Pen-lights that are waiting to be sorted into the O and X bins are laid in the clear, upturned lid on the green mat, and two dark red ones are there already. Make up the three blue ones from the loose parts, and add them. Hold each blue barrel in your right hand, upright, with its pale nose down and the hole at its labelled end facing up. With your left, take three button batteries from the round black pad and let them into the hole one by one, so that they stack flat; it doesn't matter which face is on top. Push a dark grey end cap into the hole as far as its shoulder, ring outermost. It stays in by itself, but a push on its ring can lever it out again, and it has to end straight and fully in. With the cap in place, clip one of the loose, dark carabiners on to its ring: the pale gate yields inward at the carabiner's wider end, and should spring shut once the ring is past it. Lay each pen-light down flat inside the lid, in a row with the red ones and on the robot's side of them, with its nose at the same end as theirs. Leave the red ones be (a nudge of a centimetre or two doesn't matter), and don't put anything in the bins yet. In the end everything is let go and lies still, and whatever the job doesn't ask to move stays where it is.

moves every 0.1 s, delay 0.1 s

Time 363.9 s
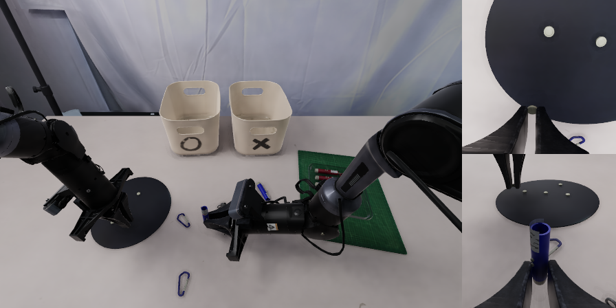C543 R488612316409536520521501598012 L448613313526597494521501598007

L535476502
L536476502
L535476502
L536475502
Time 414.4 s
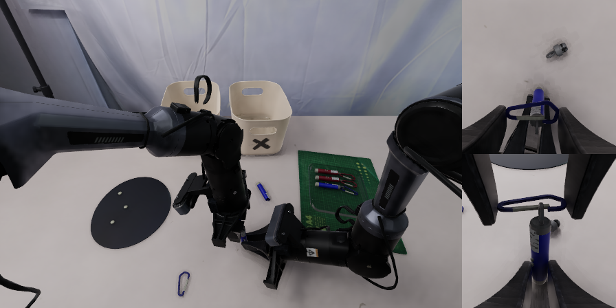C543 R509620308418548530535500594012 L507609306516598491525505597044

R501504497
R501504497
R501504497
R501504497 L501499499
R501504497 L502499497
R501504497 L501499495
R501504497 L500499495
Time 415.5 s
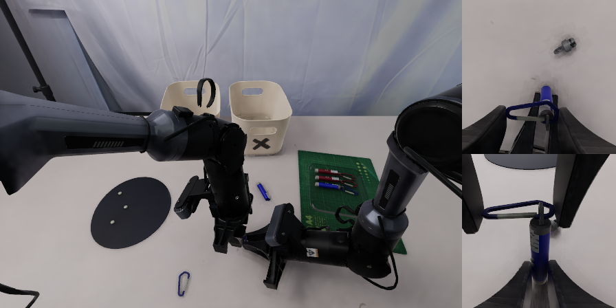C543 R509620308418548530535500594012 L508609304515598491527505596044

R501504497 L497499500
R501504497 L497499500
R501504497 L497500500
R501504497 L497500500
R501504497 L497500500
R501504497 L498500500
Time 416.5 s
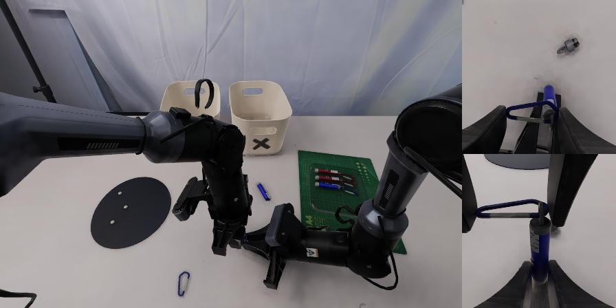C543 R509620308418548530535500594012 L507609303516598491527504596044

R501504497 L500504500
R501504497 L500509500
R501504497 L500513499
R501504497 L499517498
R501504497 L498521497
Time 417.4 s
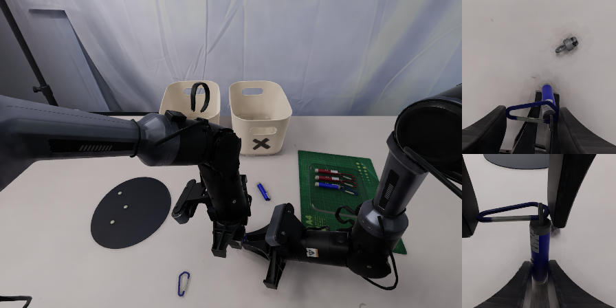C543 R509620308418548530535501594012 L508609303519598493525502597044

R501503497 L497530496498501503490
R501504497501498498490 L497533495498501503490
R501504497501498497490 L496535495498501504490
R501503497501498497490 L496534495498501504490
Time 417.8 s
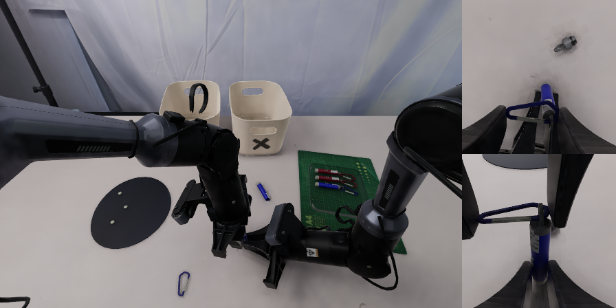C543 R509620308418548531536502593012 L508609303520598494525500597044

R501503497501498498490 L496533495497501505490
R501503497501497497490 L496533495497501505490
R501503497502497497490 L496533495497501505490
R501504497502497497490 L495533494497501505490
R501503497502497497490 L495533494497501505490
R501503497502497497490 L495533494497501505490
R501504497502497497490 L495533494497502505490
R501504497502497497490 L496526496497502505515
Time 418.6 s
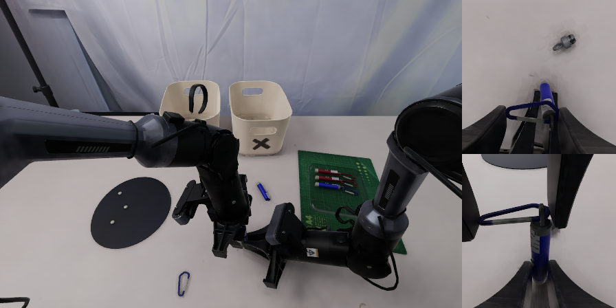C543 R509620308418548531536502593012 L508609304521598495525500597044

R501503497502497497490 L497519497497502505515
R501503497502497497490 L497516497497501505512
R501504497 L499499499499502503500
R501504497 L501490501
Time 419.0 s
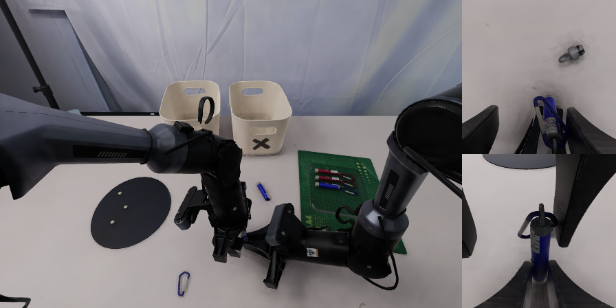C543 R509620308418548531536501593012 L508615303517598492525503597058

R501504497 L502486501
R501504497 L496479503
R501504497 L491473504500503502500
R501504497 L483477507503510502500
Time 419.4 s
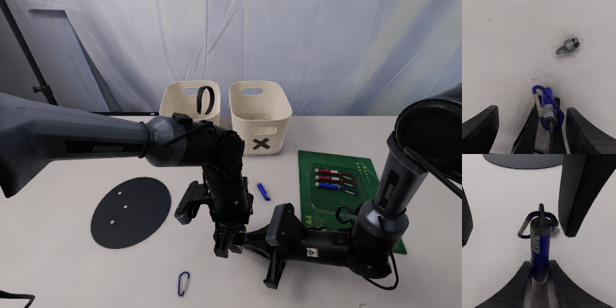C543 R509620308418548531535500594012 L508610303517598492525504597058

R501504497 L477484509505517503500
R501504497 L473491511507524504500
R501504497 L470496510506526505500
R501504497 L473498509505523505496
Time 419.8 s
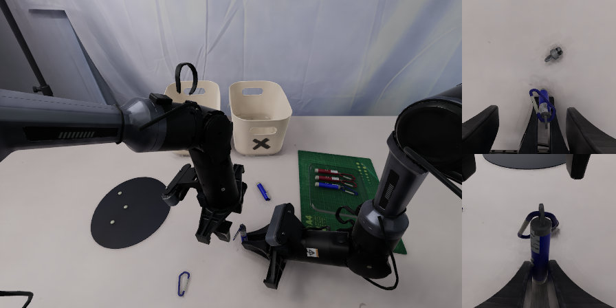C543 R509620308418548531535500594012 L502604306515599495540499592058

R501504497 L478499508504520505500
R501489498 L484499505503514504491
R501474499 L489500503502510503493
R500475499 L492500501501506503500
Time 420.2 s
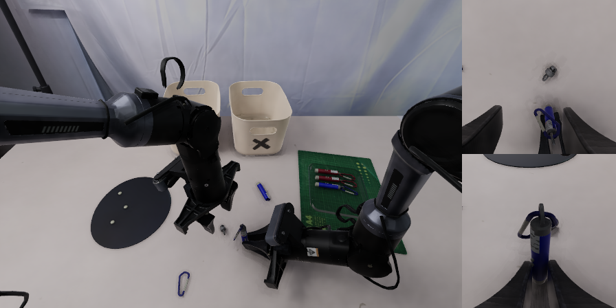C543 R510620308419551530535500594012 L496604309512599497556496583050

R503470504499504501490 L493500501500505503493
R506465509499509502490 L493500502500505503493
R512466514498515502490 L493500502500505502491
R517471515497518502490 L493500503501505502493
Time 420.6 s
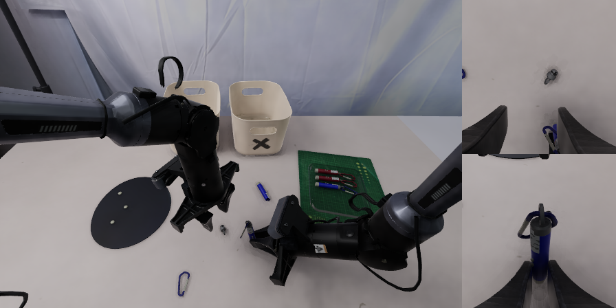C543 R514616307426559532541502591012 L495604309511599497559496581041

R519475516497521502490 L494500504501505502491
R520475518497523502490 L494500504501505502493
R519475518496523504490 L494500504501506502495
R518475517496522505490 L494500504501506503500
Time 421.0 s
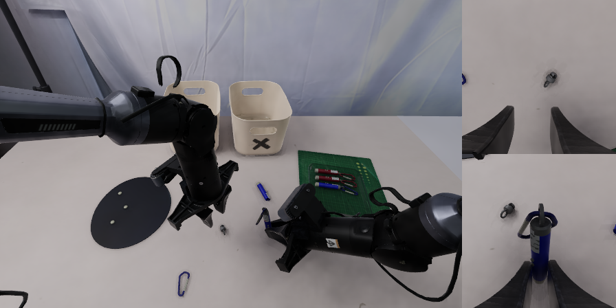C543 R523612311439566544563506578012 L494604310511599497562496579030

R516476516497522506490 L494500504501506503500
R516476516497522507490 L494500504501505503500
R515476517497522508490 L494500504501505502500
R514476517497522508490 L495500505501506502500
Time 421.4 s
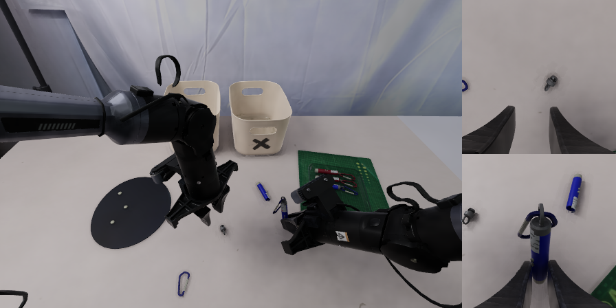C543 R532610314453571552581512557012 L493604310509600497565496576029

R512476519498522509490 L495500504501506502500
R512475520498522509490 L496500504501506502500
R512476520498521509490 L496501504501506502500
R512476521498522510490 L497501504501506503500
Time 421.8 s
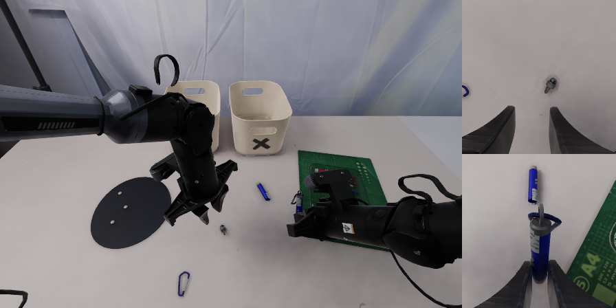C543 R540609316466576555593518533012 L492604311509600498568495574029

R512477521499522510490 L499503505501511503500
R512478521499522510490 L501505506501515504500
R511479521499522509490 L505509506501521505500
R511480521499522509490 L509511505502524506500
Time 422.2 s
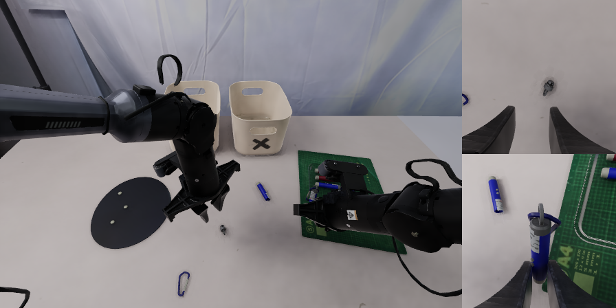C543 R546608319477581554597524505012 L492605312508600498574495567029

R511480521499522509490 L512512503502527506500
R512481521499522509490 L512513502501527506500
R512483521498521508490 L511516502501523506500
R512485521498520507490 L510520501500519505500
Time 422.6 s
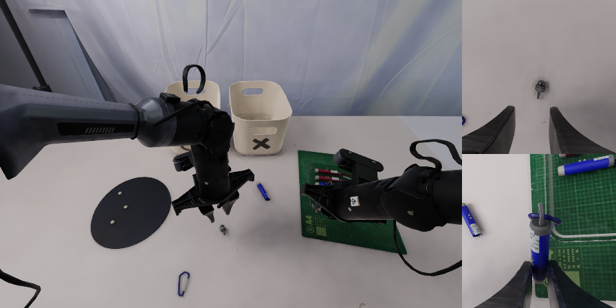C543 R552607322487585551593529477012 L496609313503600499589498545029

R512487520497521508490 L508524500500512504500
R512488520497522508490 L507527500501507502500
R512489520497522508490 L505519502501504501500
R512489520497522508490 L502511502501503501500
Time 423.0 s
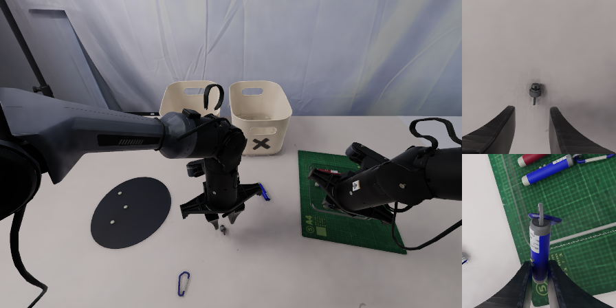C543 R558607324495590544583529452012 L498615313499600497594502535029

R513490520497521508490 L500505501501503501500
R513490521498521508490 L500503501501503501500
R513491521498521507490 L500503501501503501500
R514491521498522507490 L499503501501503502500
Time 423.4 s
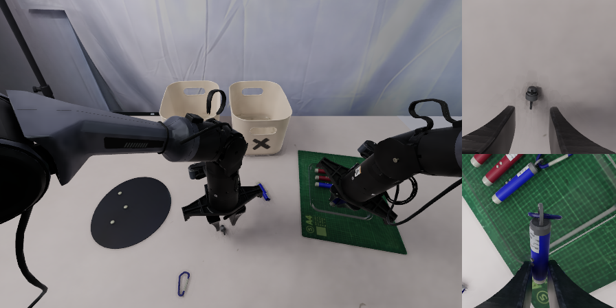C543 R562608326499594534566526430012 L498617313500600498594501535029

R514491521497522507490 L499503500
R514491520497522507490 L500502500
R515492520497522507490
R515492520498522507490
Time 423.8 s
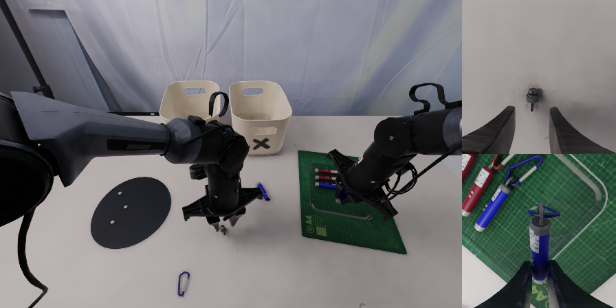C543 R567609328500597522545520413012 L498618313498600498594502533029

R516492521498522507490
R516492521498522507490
R517493521497522507490
R517494520497522507490
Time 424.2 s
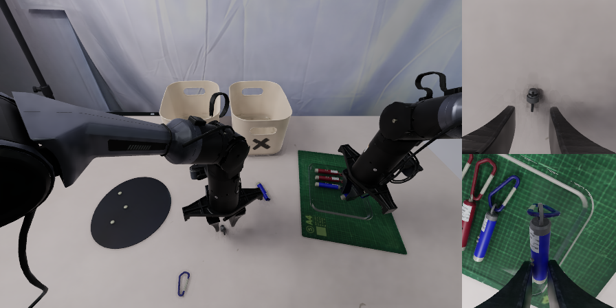C543 R572610330497599512521513403012 L498618313498600498594503533029

R517494519498521506490
R515493518499518505490
R514492518500515504490
R510492516502510502490
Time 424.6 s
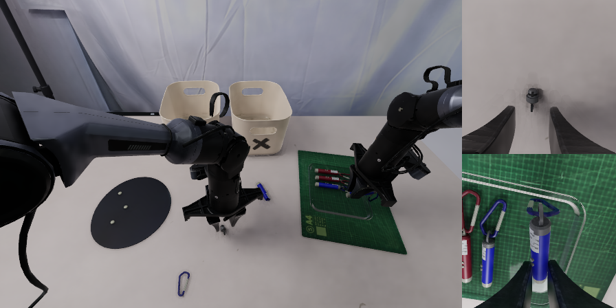C543 R576611332492600503498503400012 L498618313498600499594502533029

R510492516503509501490
R510492516503510502490
R512493517502511502490
R513493517502512502490
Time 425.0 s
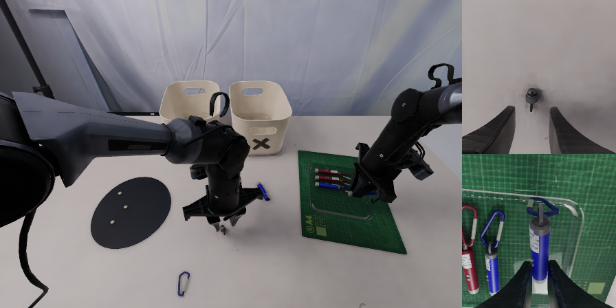C543 R577611333488599499488497401012 L498618313498600499594502533029

R511493516503508501490
R508492514505505500490
R506491513506503499490
R506491513507502498490
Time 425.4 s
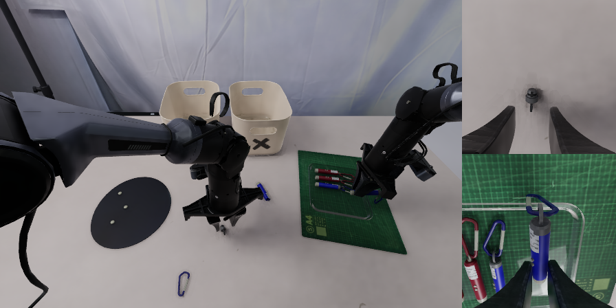C543 R579611334485599496481493402012 L498618313498600499594502533029

R506491514507502498490
R506492514507502498490
R506492513506501498490
R504493510505501498490
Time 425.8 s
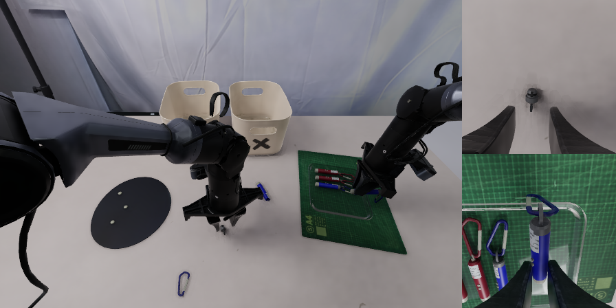C543 R579611335486599497480495402012 L498618313498600499594502533029

R503495506504500499490
R502497503
hold
hold
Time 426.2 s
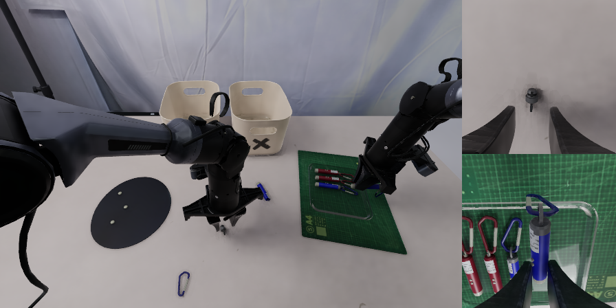C543 R580609337486599502479499402012 L498618313498600499594502533029

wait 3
R498508500 L498509501
R497516502500500502490 L497517502
R489517503500500504490 L496521501499501500500
R481517504500500506490 L495521500
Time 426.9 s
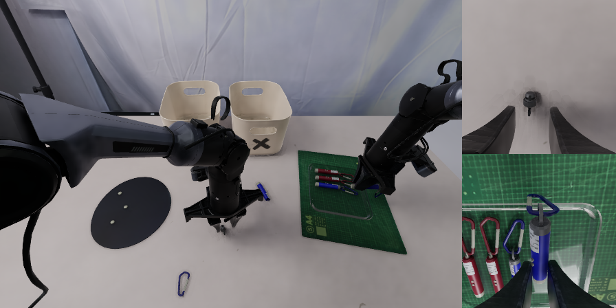C543 R580610338486599503479500402012 L498620313498600499595502532029

R474515504500500507490 L496517500
R471514505500499506490 L497515500
R469515504499499505490 L497510500
R470516503499499504490 L497506499
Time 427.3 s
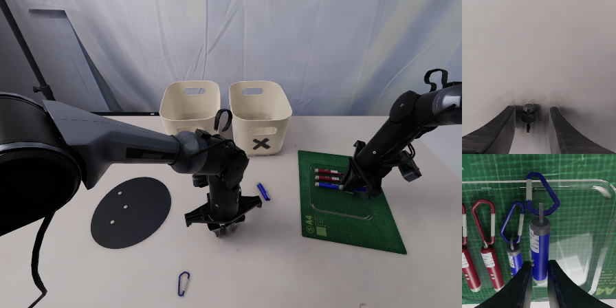C543 R574614340480598505478501402012 L498625313498600499595503531029

R473516503499500503490 L497504499500499500489
R476515502 L496503499500499500489
R477514502498500502490 L496503499499499500477
R477513501498501502490 L496503498499499500481
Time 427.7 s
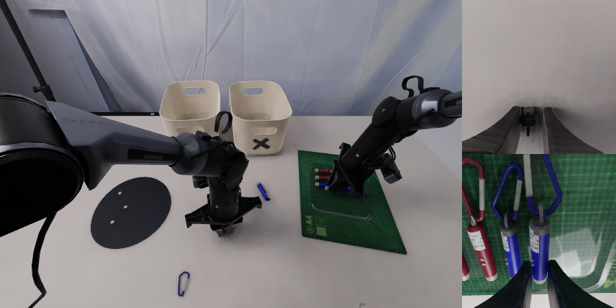C543 R566617341478597505480501402012 L498626313498600499595502531015

R483510500498501502490 L497503499499499500489
R489507501 L497503499499499500489
R494505500499501501514 L497491499499499500489
R496505500499501501507 L497480499
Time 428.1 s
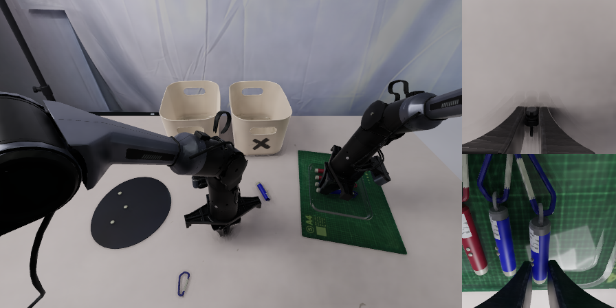C543 R562619342477597505481500402013 L497626313499600499595502531012

R496505499 L498481499499520501490
R496504499 L501484499500540500490
R496495499 L503488501500554499490
R497485499 L504490502501559499490
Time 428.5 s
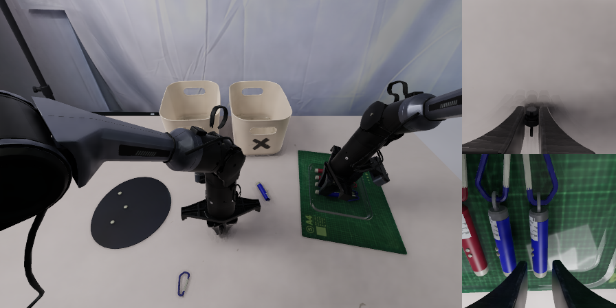C543 R562619342477597505480500402019 L496623313497600498600503507012

R499477500 L504490502501560499490
R499471499 L504490502501560498490
R500478499506476498500 L504490502500561498490
R500487498511453497500 L504490502501561499490
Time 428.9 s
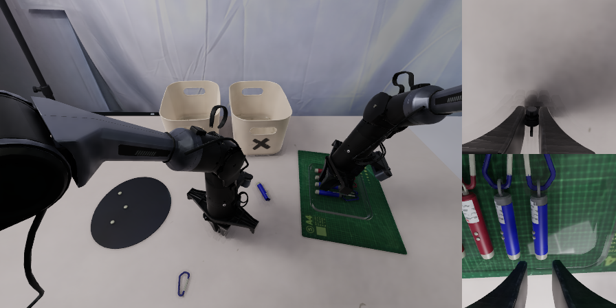C543 R561614342476597505480500402019 L494623314497600498582501443012

R501493498516436495500 L496491513501541499490
R501495498518430495500 L489492524501521499490
R501495499518428495500 L485495530501506499490
R501496499518428495500 L484499529
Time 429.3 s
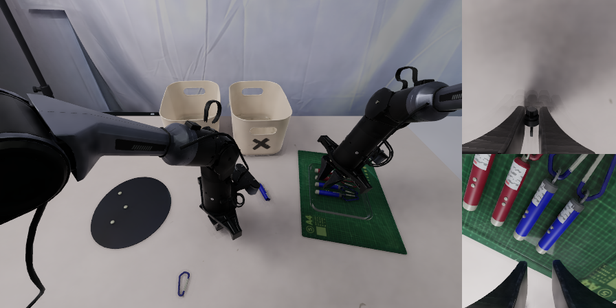C543 R561613342475597505543516411019 L492623319498600499551500414012

R500496498518428495500 L491504518
R500496498518428495500 L498508509
R501496498518428495500 L503507504
R501496498518428495500 L505505503
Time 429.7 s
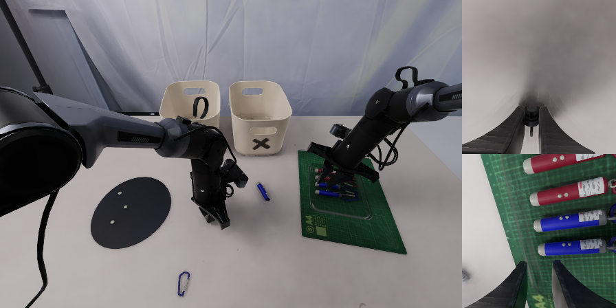C543 R561613342474596505592526473019 L487625324497600497551499414012

R501496498518428496500 L505503503
R501496499518428496500 L505502503
R501496499518428496500 L506502503501501499514
R502496499519428496500 L506502502501501499507
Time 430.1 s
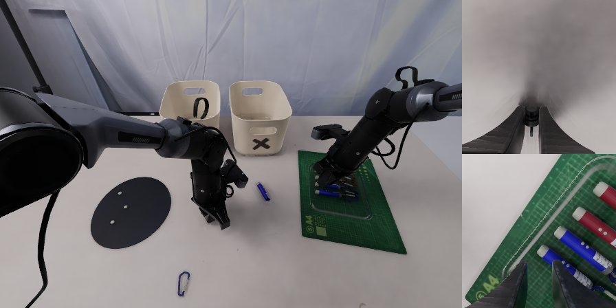C543 R561612342474596503583521552019 L487626324497600497551499414013

R502497500519429496500 L505502502501501499513
R502497500518429496500 L505502502501501499508
R495496501513445494504 L504489502501501499505
R487496501509459492500 L503475501
